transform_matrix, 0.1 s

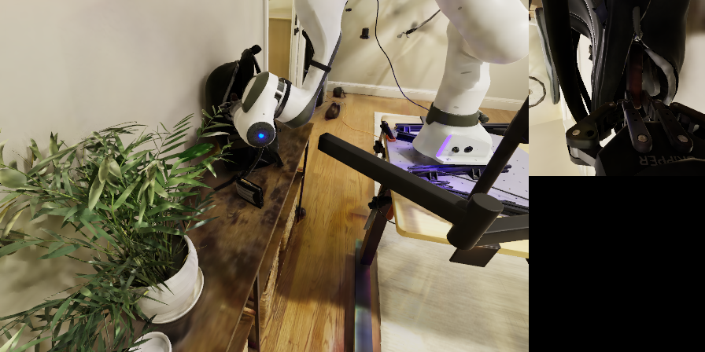R 668 23 287, 51 -84 -16, 85 52 -1, 21. Camera 340 848 656, 20 -76 -62, -97 -26 0
matrix: -0.089 0.854 0.513 0.668 0.133 0.521 -0.843 0.023 -0.987 -0.007 -0.160 0.287; gripper: 0.021

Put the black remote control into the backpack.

matrix: -0.100 0.840 0.534 0.680 0.149 0.543 -0.826 0.019 -0.984 -0.003 -0.179 0.275; gripper: 0.004
